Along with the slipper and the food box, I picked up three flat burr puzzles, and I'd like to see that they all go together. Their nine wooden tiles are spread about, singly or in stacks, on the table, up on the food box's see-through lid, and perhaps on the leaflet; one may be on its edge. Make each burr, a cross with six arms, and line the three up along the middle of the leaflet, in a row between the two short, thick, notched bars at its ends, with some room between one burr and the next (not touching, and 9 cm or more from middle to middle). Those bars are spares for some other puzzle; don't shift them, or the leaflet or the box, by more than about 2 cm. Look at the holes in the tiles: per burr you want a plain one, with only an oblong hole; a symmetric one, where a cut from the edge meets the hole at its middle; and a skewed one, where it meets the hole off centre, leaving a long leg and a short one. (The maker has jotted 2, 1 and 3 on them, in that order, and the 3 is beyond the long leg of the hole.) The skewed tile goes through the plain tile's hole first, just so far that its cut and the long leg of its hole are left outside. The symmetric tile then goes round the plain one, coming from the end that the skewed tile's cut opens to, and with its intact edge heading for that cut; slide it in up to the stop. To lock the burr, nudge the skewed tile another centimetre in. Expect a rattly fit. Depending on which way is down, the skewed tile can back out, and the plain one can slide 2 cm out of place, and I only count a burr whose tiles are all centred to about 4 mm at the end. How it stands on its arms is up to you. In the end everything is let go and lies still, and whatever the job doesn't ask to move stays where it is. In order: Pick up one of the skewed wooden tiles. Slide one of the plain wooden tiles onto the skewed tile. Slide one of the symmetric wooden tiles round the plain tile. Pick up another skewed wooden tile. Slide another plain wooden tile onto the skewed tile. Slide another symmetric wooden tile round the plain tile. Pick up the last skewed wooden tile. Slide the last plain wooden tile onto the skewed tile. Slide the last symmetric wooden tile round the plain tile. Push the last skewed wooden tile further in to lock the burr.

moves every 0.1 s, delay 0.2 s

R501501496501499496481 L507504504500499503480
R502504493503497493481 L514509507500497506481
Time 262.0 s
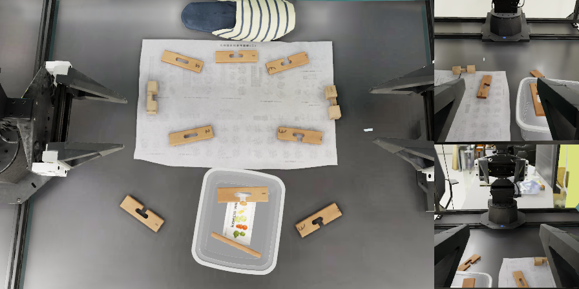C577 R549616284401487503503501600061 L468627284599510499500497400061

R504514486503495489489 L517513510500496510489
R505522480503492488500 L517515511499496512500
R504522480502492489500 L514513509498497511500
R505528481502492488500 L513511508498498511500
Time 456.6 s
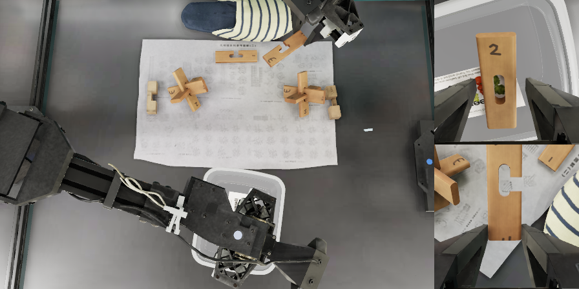C577 R539674341471593476441502580027 L508680245499600501459501409040

L500498500499499500473
L500499500499500500473
L500498500500500500473
hold
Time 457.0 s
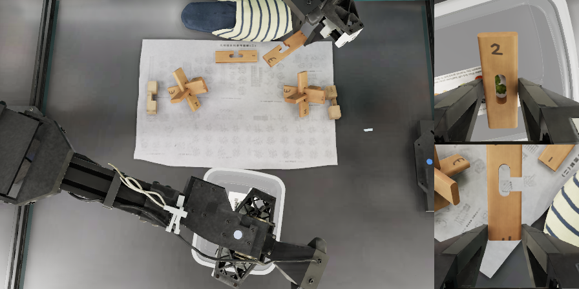C577 R539674341471593476441502580027 L508680245499600501459500409027

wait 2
L502499500
R497494498500496500490 L501495500
R495488498500492500490 L501490499
R487475492500485500490 L502480499
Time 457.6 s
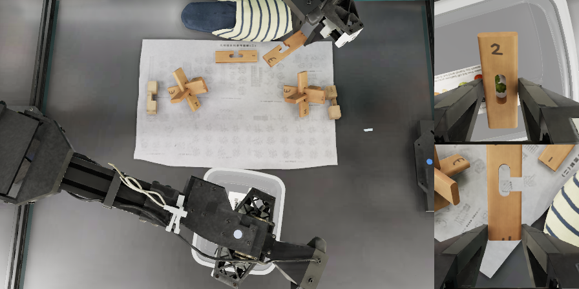C577 R539674341471593476440502580027 L508680245498600501459500409027

R481465488500480500490 L502472500
R479463484500480499490 L503476501505499497490
R481468484499482499490 L503484502510498497490
R482470485499483499490 L502488500513498496490
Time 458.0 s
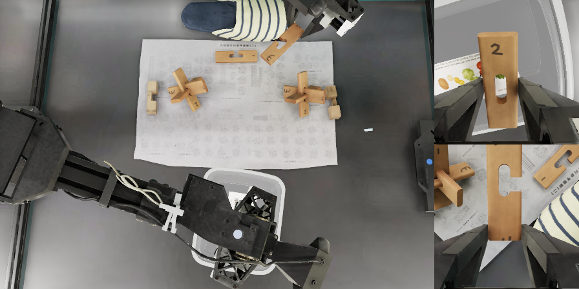C577 R533661338475593472425500567027 L508674246498600503460502408027

R483471486499484498490 L501490499514499497490
R482471484500485498490 L501493501515499497490
R481471483500485498490 L502495504515498497490
R487483488499490499490 L502501503511498499490
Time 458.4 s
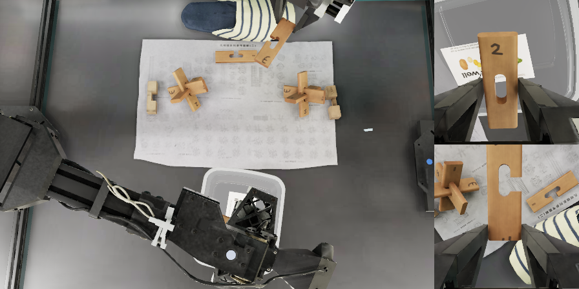C577 R528650334480593468415500553027 L508669248502599517463516409027

R487483487499489499490 L503501505511498499490
R486479485499487498490 L503500508514498499490
R485476482499485499490 L503499508515498498490
R483477476499481499490 L502497511518497498490
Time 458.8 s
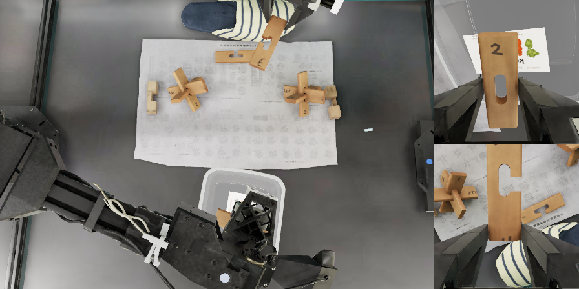C577 R522641330485593466409500541027 L509666251505595531466530411027

R484478473499479499490 L503494515521497497490
R489487481499485498490 L502498510516498499490
R493495485499489499490 L503496513516497498490
R496500487499489499490 L504494517519496497490
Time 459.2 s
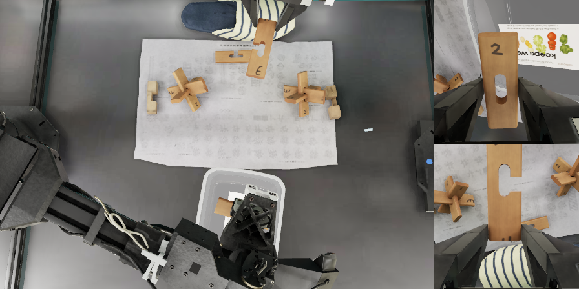C577 R516630321493593464402500518027 L510662257507586551470550419027

R497502491499492499490 L504491523523496496490
R498503494500496498490 L505490524524496496490
R498504497 L505490525525496497490
R499505499 L505491526525496497490
